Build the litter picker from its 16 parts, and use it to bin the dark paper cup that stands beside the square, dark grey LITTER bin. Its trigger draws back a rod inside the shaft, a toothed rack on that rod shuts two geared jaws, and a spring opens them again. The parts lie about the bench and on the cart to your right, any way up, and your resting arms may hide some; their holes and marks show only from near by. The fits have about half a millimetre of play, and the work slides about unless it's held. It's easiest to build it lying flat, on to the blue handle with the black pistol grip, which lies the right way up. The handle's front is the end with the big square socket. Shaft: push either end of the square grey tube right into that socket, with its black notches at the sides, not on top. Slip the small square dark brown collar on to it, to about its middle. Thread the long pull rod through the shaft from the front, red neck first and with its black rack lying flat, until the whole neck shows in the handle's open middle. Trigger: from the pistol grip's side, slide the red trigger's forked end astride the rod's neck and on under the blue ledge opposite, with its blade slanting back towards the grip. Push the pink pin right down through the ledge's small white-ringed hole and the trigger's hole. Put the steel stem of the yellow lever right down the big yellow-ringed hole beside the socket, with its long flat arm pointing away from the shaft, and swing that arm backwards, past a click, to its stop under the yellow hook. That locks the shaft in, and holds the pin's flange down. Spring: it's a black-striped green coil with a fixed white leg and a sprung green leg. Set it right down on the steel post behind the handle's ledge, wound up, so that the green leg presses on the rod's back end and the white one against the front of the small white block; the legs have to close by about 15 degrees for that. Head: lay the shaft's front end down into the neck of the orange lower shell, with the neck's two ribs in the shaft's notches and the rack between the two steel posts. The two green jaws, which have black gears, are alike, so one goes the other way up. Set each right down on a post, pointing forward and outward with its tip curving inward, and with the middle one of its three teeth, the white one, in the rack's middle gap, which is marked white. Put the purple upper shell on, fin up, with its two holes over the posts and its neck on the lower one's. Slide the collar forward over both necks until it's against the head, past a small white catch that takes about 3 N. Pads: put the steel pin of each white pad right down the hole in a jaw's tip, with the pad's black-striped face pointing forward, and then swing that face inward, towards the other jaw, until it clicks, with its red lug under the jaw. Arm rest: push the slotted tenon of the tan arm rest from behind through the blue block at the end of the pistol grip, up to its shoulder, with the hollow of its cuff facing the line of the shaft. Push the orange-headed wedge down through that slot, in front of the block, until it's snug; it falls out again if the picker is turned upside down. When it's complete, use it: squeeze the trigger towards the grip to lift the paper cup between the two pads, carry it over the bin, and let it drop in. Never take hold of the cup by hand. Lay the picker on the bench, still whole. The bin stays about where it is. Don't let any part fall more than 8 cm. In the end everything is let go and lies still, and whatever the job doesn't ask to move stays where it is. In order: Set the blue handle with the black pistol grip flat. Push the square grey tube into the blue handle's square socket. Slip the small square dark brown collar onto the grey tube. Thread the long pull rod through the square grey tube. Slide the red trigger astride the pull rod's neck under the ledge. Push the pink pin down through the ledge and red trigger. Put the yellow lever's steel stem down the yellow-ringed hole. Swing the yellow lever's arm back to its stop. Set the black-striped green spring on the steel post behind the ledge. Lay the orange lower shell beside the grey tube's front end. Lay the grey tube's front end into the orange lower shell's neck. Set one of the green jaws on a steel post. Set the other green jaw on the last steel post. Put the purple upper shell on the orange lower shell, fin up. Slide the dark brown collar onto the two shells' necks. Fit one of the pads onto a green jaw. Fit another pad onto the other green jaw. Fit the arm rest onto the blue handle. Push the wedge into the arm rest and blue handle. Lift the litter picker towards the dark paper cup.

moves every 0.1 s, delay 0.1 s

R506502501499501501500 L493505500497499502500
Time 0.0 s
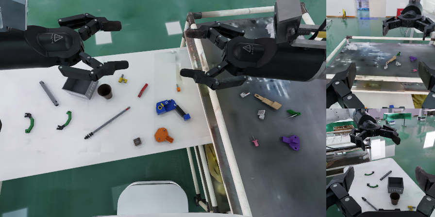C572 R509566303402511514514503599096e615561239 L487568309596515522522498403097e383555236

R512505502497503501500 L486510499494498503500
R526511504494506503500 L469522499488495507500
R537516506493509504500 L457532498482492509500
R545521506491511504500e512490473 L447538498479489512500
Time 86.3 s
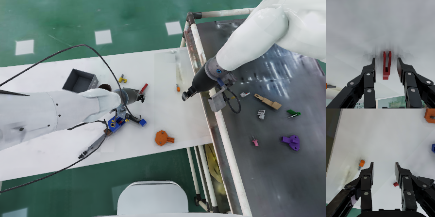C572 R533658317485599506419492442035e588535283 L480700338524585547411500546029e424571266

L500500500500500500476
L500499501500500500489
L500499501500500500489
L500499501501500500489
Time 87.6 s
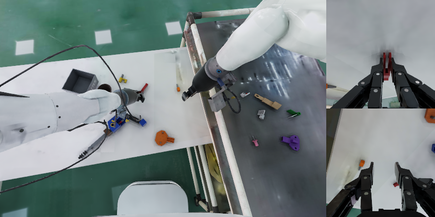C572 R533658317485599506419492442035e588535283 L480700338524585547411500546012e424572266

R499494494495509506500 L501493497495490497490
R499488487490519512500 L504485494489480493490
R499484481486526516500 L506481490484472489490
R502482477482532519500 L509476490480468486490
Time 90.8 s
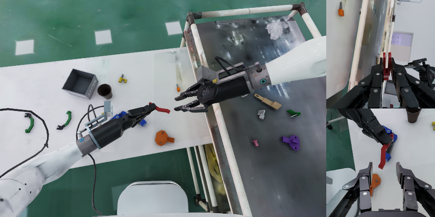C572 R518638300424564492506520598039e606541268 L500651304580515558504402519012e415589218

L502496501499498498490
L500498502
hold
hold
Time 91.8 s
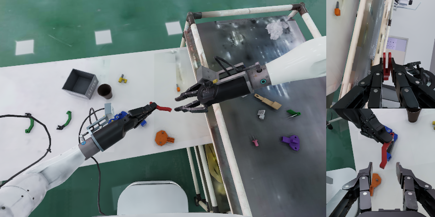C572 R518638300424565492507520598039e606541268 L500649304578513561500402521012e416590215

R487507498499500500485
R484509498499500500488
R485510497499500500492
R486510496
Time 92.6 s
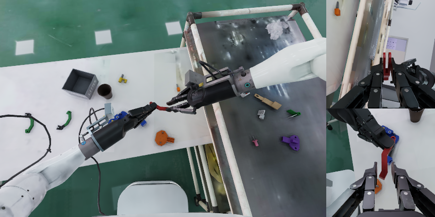C572 R510644300424565491507522597023e602543271 L500649304578513561500402521012e416590215

R494505497
R493505497
R493505498
R494504498
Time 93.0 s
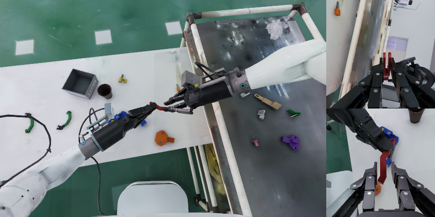C572 R508646300424565491507521597023e601544272 L500649304578513561500402521012e416590215

R497502498500500500477
R499501499500500500477
R500500499500500500486
R501500499500500500490
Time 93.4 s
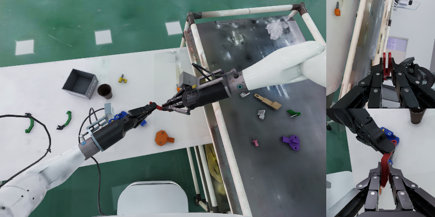C572 R506647300424565491507521597010e600544272 L500649304578513561500402521012e416590215

R501500499500500500490
R501500499500500500490
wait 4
L499501500500500500514
L499501500500500500508
L500500500500500500506
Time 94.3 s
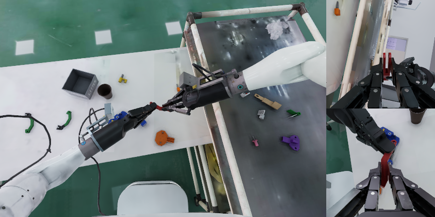C572 R507647299424565491507521597010e601544272 L500649304578513561500402521016e416590215

L502498500
hold
hold
hold
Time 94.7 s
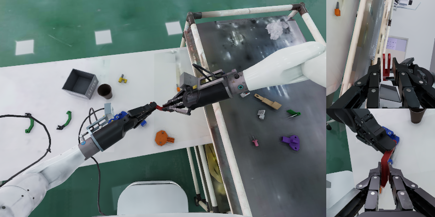C572 R507647299424565491507521597010e601544272 L500649304578513561500402521019e416590215

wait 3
L496499497
L492498494
L480500487501500501500
L472500482502501503500
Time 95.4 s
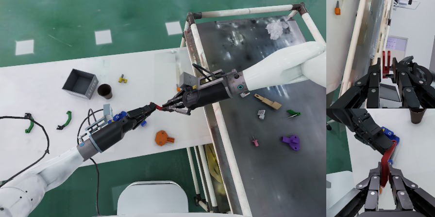C572 R507647299424565491507521597010e600545272 L498648302578513561500402520019e415589214

R495505499 L461512479506504512500
R491510497500501501490 L455521479511506520500
R481521491501503502490 L448533479516510528513
R474528487502505502490 L446539477519513533513
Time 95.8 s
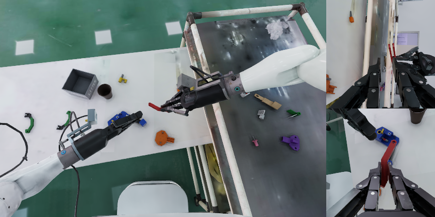C572 R504649299424564493508520598010e600547271 L484654294579521558521403507021e407585212

R471534483504506501490 L444540480520515535509
R471536485507507499490 L444541479519516536500
R471537484507507497490 L446540480518516536500
R471537484507507496490 L448538480518517535500
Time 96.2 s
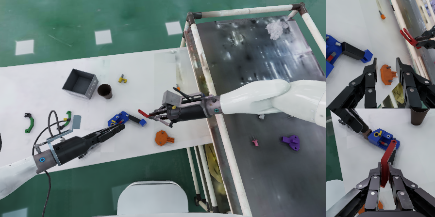C572 R492662294423564504516512598010e600556265 L463670286574545550563428472031e398578210

R469537485505507496490 L453534481516517532500
R466536482503507497490 L455532483514516531500
R465535482502508498490 L458530484513516529500
R463534480500510498490 L459528485512516528500
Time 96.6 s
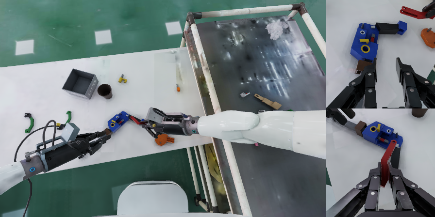C572 R481677289428568517527503596010e594569259 L445683278560565547576471442031e391570203

R465533480500513498490 L470520489509512521500
R465530481501514499490 L480513492505508514500
R473523482500511500490 L490506497502504506500
R481516484500508500490 L494502499
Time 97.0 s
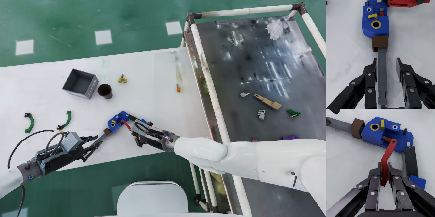C572 R470690284435569531543501590010e583585247 L435690274550574546570497429031e389567198

R490506494500504500490 L497500501
R495502496
Re500502494
Re501502494
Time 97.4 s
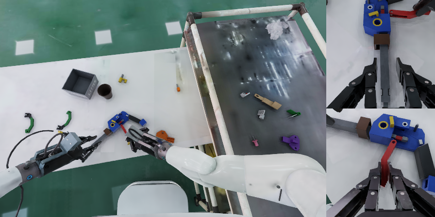C572 R466693282437569534547500588010e578590240 L434691274549574546570498428031e389567198

R500500498
R500500498
hold
hold
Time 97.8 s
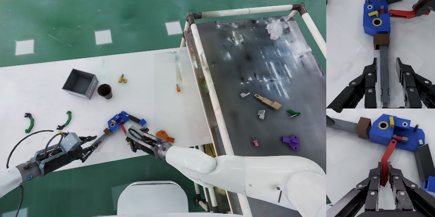C572 R466693281436569534548501588010e578590239 L435691274549574545570498428031e389567198

hold
hold
hold
hold
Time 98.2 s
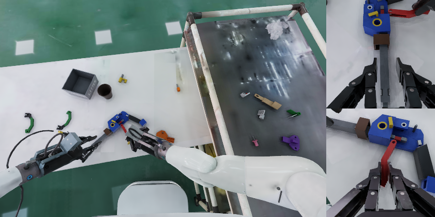C572 R466693282437569534548501588010e578590239 L435691274549574545570498428031e389567198

L500503502
L502506504
L506511504
L510512503
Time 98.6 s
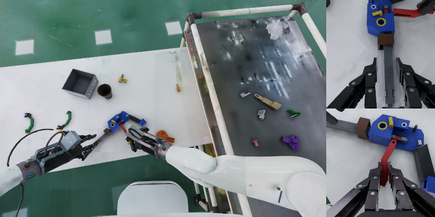C572 R466693282436569534548501588010e578590239 L434692276549574546570499429031e390568200

L508509502
L508507502
L507507501
L507507501
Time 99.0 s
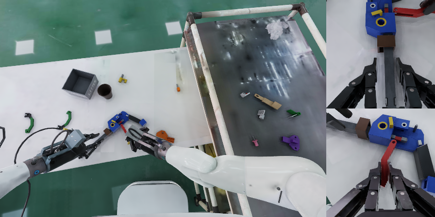C572 R466693282436569534548501588010e578590239 L436695278549574546570498429031e392572202

L506507500
L506505499
L506504499
L506506500
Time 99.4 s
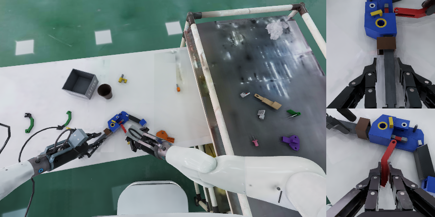C572 R466693282436569534548501588010e578590239 L437697279549574546570498429031e394574203

L506505500
L505502498500500500477
L503501497500500500477
L502501497500500500483
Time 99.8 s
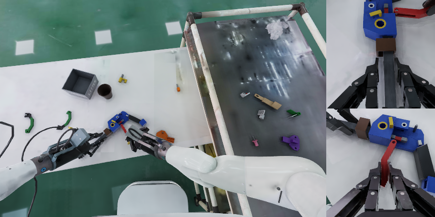C572 R466693282436569534548501588010e578590239 L438698279549574546570499428021e395575204

L501501499500500500492
L501501499500500500493
L501501499500500500493
hold
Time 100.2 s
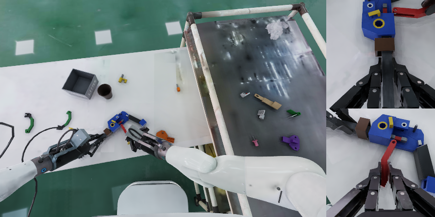C572 R466693282436569534548501588010e578590239 L438698279549574546570499428016e395575203

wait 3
R501500502501499501508
R503501504
R502503504
R499504504
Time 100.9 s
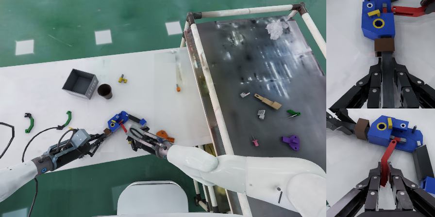C572 R467693283436568534547500588011e579590238 L439698279549574546570499428016e395575203

R497504504
R497504503
R497503504
R495502504
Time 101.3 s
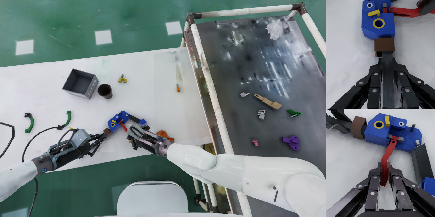C572 R467695284436568534547500588011e577591238 L439698279549574546570499428016e395575203

R496500505
R496500505499499499500
R495500505e494496517
R495499509
